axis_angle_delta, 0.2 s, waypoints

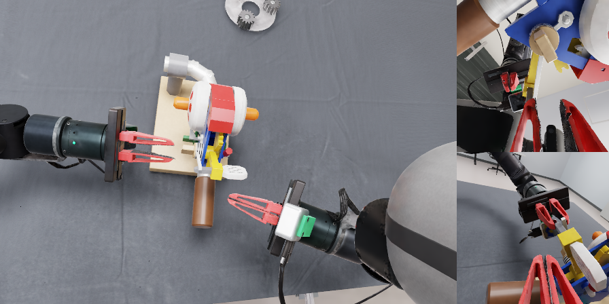R 240 57 214, 43 89 -17, 88 -37 32, 0. L 326 159 198, -18 -97 13, 86 -9 51, 17. Camera 153 198 700, 31 -25 -92, -10 -97 24

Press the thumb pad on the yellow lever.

right position: 1.0 -0.2 -0.3; rotation: -0.50 -0.46 -0.74 2.1
left position: 0.0 0.0 0.0; gripper: 1.8
